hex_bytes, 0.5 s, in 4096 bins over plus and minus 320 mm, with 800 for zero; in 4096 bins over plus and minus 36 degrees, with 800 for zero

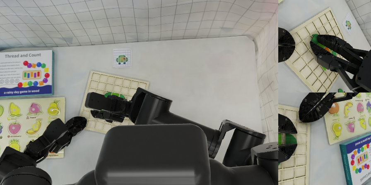R -154 1227 150, -57 81 12, 20 0 98, 21. L -204 1243 102, 54 70 47, 65 0 -76, 0. Camera 1264, 0 99 17, 100 0 0

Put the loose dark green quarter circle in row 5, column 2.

7D67FE83C800800800DD58067FF801800800800FFF
